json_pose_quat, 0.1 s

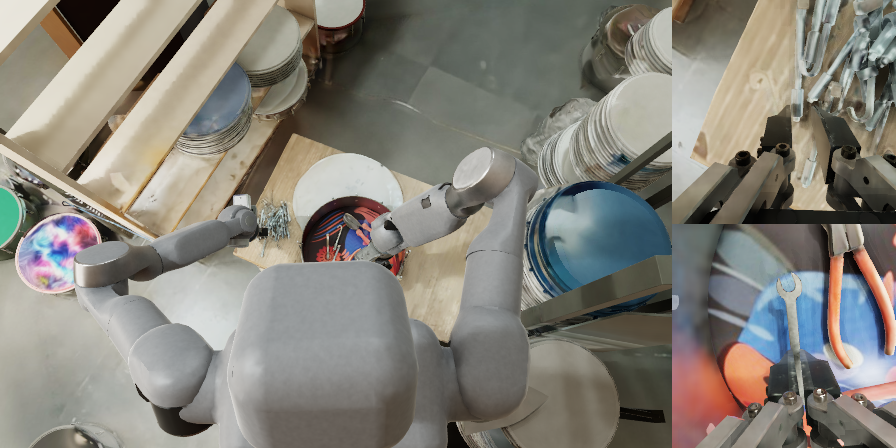R 328 -110 39, -6 8 -99, 81 59 0, 7. L 441 245 20, 19 0 -98, 6 -100 1, 16. Camera -1 -15 1415, 33 1 -95, -2 -100 -2
{"right": {"position": [0.328, -0.110, 0.039], "rotation": [0.045, -0.455, -0.889, -0.024], "gripper": 0.007}, "left": {"position": [0.441, 0.245, 0.020], "rotation": [0.003, 0.995, 0.032, 0.097], "gripper": 0.016}}

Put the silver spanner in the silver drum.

{"right": {"position": [0.326, -0.110, 0.025], "rotation": [0.046, -0.456, -0.889, -0.024], "gripper": 0.000}, "left": {"position": [0.442, 0.246, 0.015], "rotation": [0.002, 0.995, 0.033, 0.098], "gripper": 0.014}}
